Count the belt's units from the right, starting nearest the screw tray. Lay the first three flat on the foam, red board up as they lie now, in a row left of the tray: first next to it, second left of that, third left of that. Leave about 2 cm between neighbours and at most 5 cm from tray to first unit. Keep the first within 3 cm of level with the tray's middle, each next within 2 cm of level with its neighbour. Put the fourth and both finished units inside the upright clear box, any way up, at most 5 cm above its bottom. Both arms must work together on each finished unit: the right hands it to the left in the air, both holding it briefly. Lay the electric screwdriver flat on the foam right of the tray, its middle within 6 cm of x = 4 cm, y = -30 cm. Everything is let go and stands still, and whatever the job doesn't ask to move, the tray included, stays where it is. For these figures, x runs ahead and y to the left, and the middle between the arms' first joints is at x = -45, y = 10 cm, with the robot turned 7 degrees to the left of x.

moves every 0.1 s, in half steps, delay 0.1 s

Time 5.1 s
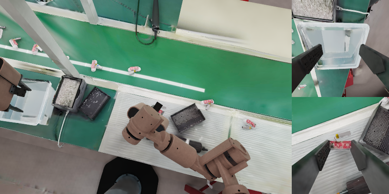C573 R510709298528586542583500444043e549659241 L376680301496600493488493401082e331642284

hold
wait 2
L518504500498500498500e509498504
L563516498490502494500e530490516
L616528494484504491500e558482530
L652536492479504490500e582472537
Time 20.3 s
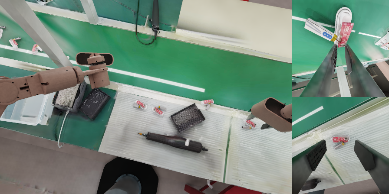C573 R616707285501600501581499442060e625631216 L430717367472584547404475488016e405615289

L500500500500500500485
L508454488
L513408477
L509434488
L502478502e491492504
L500498500e493506504
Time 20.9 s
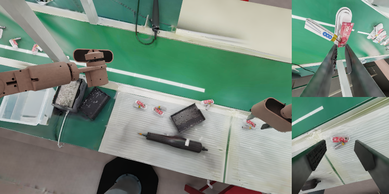C573 R616707285501600501581499442060e625631216 L432705364472584547404474489016e404606289

hold
hold
hold
L525506474498504502490e509502496
L582518410497514505490e531508485
L642524341497526503490e553514472
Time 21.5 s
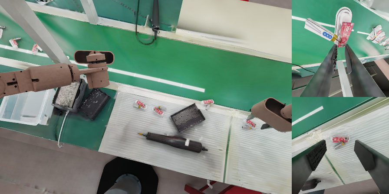C573 R616707285501600501581499442060e625631216 L435706360472584547404473490016e405608288

L671514305498534500490e565518463
L653498316502534498490e561520462
L604492372503526495490e541514472
L543496445502512498490e518506488
L509498488
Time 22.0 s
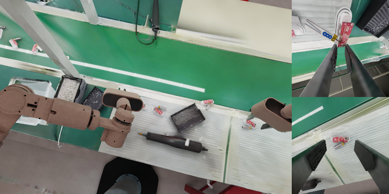C573 R616707285501600501581500442060e625631216 L468708320485584552404475513016e417611281

hold
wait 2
R500512500 L499508504
R500524500 L498516509
R500528500 L498520509500502500490
R500530500 L498520509
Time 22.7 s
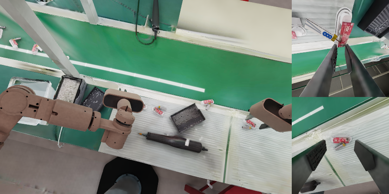C573 R616709285501600501582500442060e625632215 L469709321485584553404475513016e417613281

R500530500 L496522509e489530507
R500528500 L498522509498502500490e489534507
R500520500 L498516502
R500516500 L498512502
R500516500 L499510504
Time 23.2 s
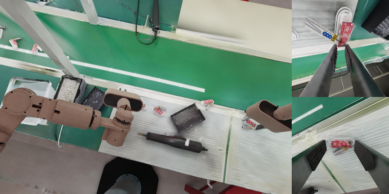C573 R616716285501600501582500442060e624635215 L468714323486584552404475514016e416618282

R500510500500500500468 L498506502500502500517
R500504500500500500468 L498502500500502500517e496510501
R500502500500500500482 L498500500500500500508e498510500
R500500500500500500482
R500500500500500500482
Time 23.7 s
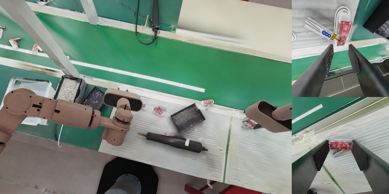C573 R616718286501600501582500442047e624635215 L468715323486584552404475515032e415619282

hold
R500472500 L502472491
R500444500 L507444484
R502432500 L508432482502500500530
R502432502 L506430482502500500530
R502460502 L504460489500500500509
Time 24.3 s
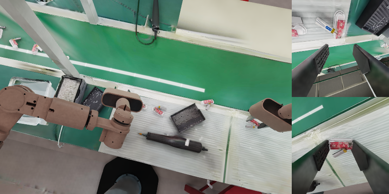C573 R616708285501600500582499443047e625632216 L469705320486584552404475515057e415614283

R500486502 L502488498e498504500
Le498510500
hold
hold
hold
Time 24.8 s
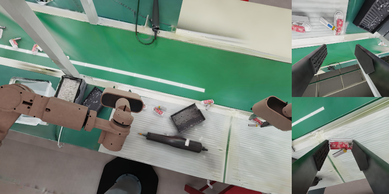C573 R616704286501600501582500442047e624630217 L469701319486584553404475515061e415612283

R475500508500492502490e492504510
R408496529504468507490e474518530
R322490547509436514490e446536553
R245478550517412519490e420552572
R194460533524396523490e394564577
R169438503531388528490e374570576
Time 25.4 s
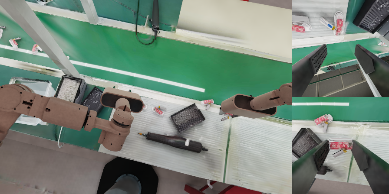C573 R575700294489599507599512492047e613637227 L469701319486584553404475515061e415612283

R299458492520436518490e420542543
R311446473523438519490e415540534
R259410450539412526490e378552540
R246388429544412531490e360554536
R299394429539430528490e374542522
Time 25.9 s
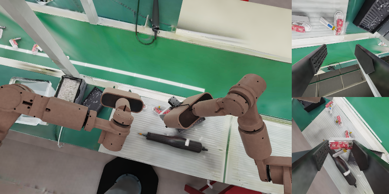C573 R511682287459590515569520569047e587651239 L469701319486584553404475515061e414612283

R362412441534448523490e404528512
R419444461520470516490e441518503
R470480486508490506490e475508499
R459472481508486508490e472506502 L505504503
R483492489 L505506503
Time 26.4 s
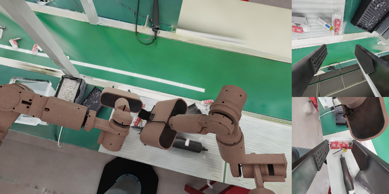C573 R489669279445582517545512589047e570656242 L468700319485584553405473516061e414612283

R464478486504490507490e480500502 L513510503501496496500e507506496
R487492495 L504504499
R462478484504488507490e478500503 L513512501501496496500e509504494
R486492493503494503490 L504504499
R469478489506488507490e484500504 L512510499499496494500e507498496
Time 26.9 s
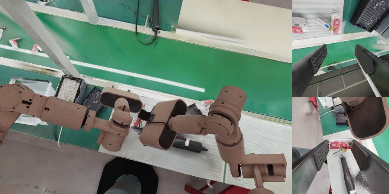C573 R489669278445582516545512589047e570657242 L468700319485583553405472516061e414612283

R488492494 L504504499e503494497
R469478489506490507490e482498504 L512510499499496494500e509494494
R489492496 L502502502
R464474488506488507490e480498504 L513506503501496496500e509496494
R487492495 L504502501e505492497
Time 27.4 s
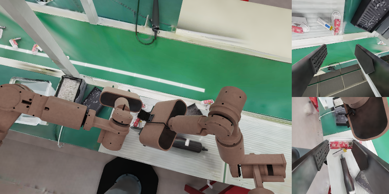C573 R487668277444581516542511590047e569657242 L468701319485584552405474515061e414613283

R496496499 L501504496
hold
hold
L498506492494500499500e493500504
L495524468478502495500e473506516
L494538436456504487500e444512531
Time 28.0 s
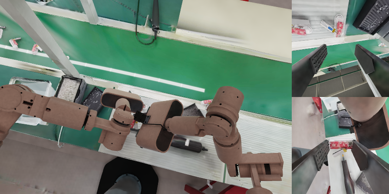C573 R485667277442580516540511591047e567657242 L469703317486586549404476516061e414613283

L498538408439508477500e417518541
L512516389430510465500e396524546
R508510506 L500500500500500500500
R510516510496506499490 L500500500500500500500
R504506501 L497506486493500497500
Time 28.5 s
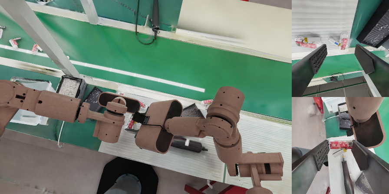C573 R484665276441579516539510592047e567656243 L469707311491593535403484520061e408614286

L499502496
hold
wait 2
L466468514489502488500
L432438528480506474500
L417424539479506470500
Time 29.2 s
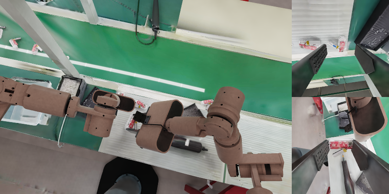C573 R485666277441579516540511591047e568657242 L464704310499596527403492523061e397613290

L412422545477504470500
L413424540477502470500
L414424538477502470500
L447456526486500483500
L482488512497496495500
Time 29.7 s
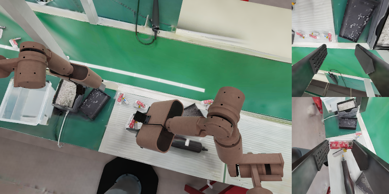C573 R485666277441579516540511591047e568657242 L444685319524597507407522528061e358610296

hold
hold
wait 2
L526498471491504490500e500512500
L593488403472512467500e502544502
L652456336452520441500e506578499
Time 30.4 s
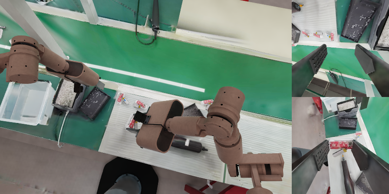C573 R485666277441579516540511591047e568657242 L448683315532595500409531528061e355613295

L665414313440522427500e505598493
L630388341444516433500e506594488
L576410403463508455500e502564489
L527462463485502481500e501528494
L504492491
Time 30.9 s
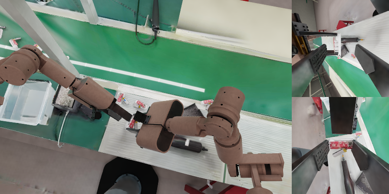C573 R485666277441579516540511591047e568657242 L479663280570560461441579516061e356631294

hold
hold
hold
L509506496500500500484
L519512492500500500484
L522514487500500500494
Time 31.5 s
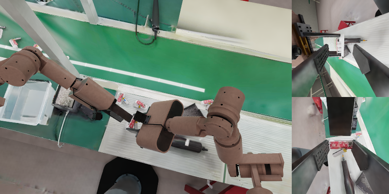C573 R485666277441579516540511591047e568657242 L481663279571558461443581515050e356632294

L524514486
L524514486
L520512487
Re513490503 L516512490
Re515488503 L516512490
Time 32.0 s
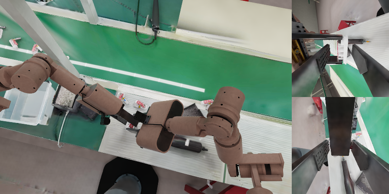C573 R485666277442580516540511591047e568657242 L486666276571558461443581515047e361634294

L509508494500500502460
L502504498500500502460
L498502500500502500485
L500500500500500500490
L502500498500500500490
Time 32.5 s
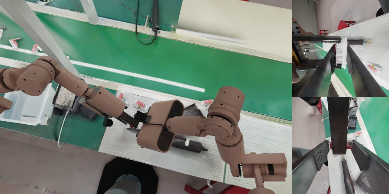C573 R486666277442580516540511591047e570656242 L487668275571559460442580515018e362634294

L502500500500500500490
hold
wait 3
R500500500500500500518
R500500500500500500518
R500500500500500500508
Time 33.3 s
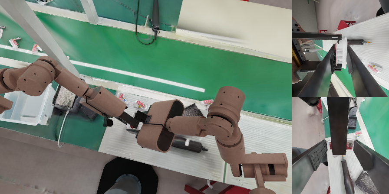C573 R486666277442580516540511591056e570656242 L488668275571559461442580515018e362634294

hold
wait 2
R527462494 L480472513
R554424486 L461444525
R567408487 L452434531
R566406485 L452434533
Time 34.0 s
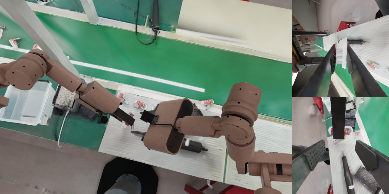C573 R492657275442580515540512591064e573650245 L483661277570559460442580515018e360631294

R539446493 L474462520
R511484502 L494488508
hold
hold
R516522523495514497500e515504495
R562582582484548491500e557520473
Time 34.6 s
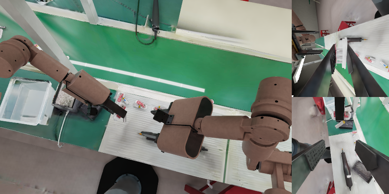C573 R499648274442580517542512590064e579643246 L478654281571558461442580515018e356627295

R639660643474586485500e603534446
R730724657473608473500e631538419
R661646586485564481500e580520447
R689642556492558475500e575514440
R750668552494572466500e588512425
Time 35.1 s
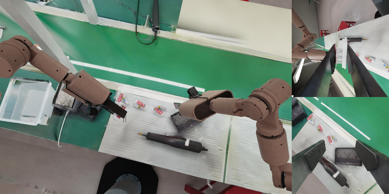C573 R537686303472590533590513541064e599649234 L478654281571558461442580515018e356627295

R670610519495544477500e556506450
R596556499497520486500e530502471
R546526502501510494500e515500486
R520510498
hold
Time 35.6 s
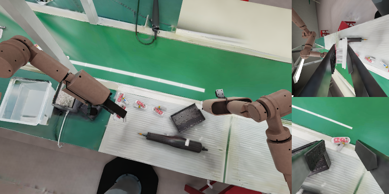C573 R570707308497594535599499511064e610650224 L478654281571558461442580515018e356627295

hold
hold
L487512505499498506490e494496499
L445542521497492523490e475482498
L388576542496480544490e452466495
L332596563496470562490e430452489
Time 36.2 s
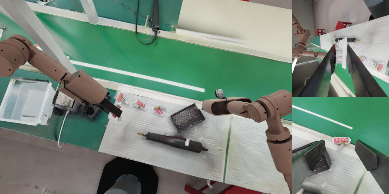C573 R570707307497594535599499512064e610650224 L470661284565566462432573511018e352624294

L280598570493460576490e418442482
L242584567492448582490e410438473
L222562551491442580490e406442464
L219536529489440576490e408448457
L243514505489442568490e418458455
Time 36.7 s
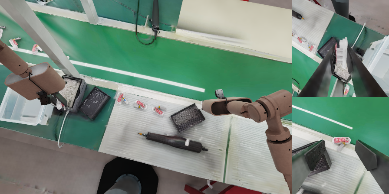C573 R570707308497594535599499512064e610650224 L407682298519594473406510468018e331611288

L283498486491448558490e431470456
L337492478493460543490e447480465
L406492484498476525490e468488477
L464496494498492509490e488496491
L494500499
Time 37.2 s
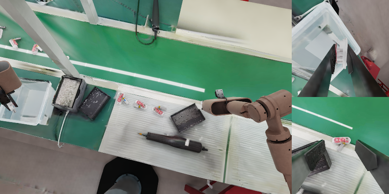C573 R570707307497594535599499512064e610650224 L364682295490594468427471438018e317604280

hold
hold
hold
L497518503503498505490e503508503
L490564509507494515490e509528510
L484612510511492520490e516550515
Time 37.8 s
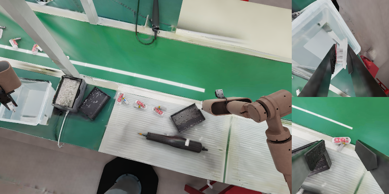C573 R570707307497594535599499512064e610650224 L363685296488595470429470436018e318606280

L483634506513494522490e518564516
L489622496512496518490e517562513
L496582493509500510490e512544508
L501534494e507518503
L501508496
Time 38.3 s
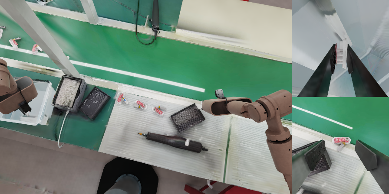C573 R570707307497594535599499512064e610650224 L360712296475594478437467430018e321618283

hold
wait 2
R499510504500500500495
R500522510500500500495
R502528510
R502528508
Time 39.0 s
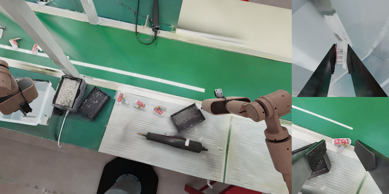C573 R570709309496593535599499512061e610651224 L360712296475594478437467430018e321618283

R502528508
R502528510498498500500 Le498516498
R502524508 Le497518497
R499518506
R499516504
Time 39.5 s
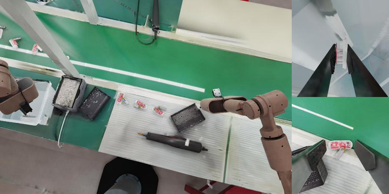C573 R570715311496594535599500513061e608654224 L361712296475595479436468430018e321620283

R498510502500500500468 L498500500500500500517
R500504500500500500468 L498500500500500500517
R500502500500500500486 L500500500500500500507
R502502500500500500486
R500500500500500500486
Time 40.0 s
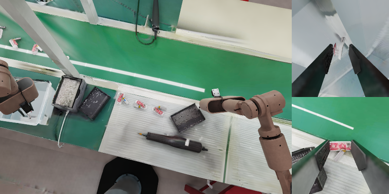C573 R570717312496594535599500513043e607654224 L361712296475595479436468430034e321620283

hold
R501472494 L510458510
R502444489 L523414519
R502434489 L518408516
R504432491 L506418507
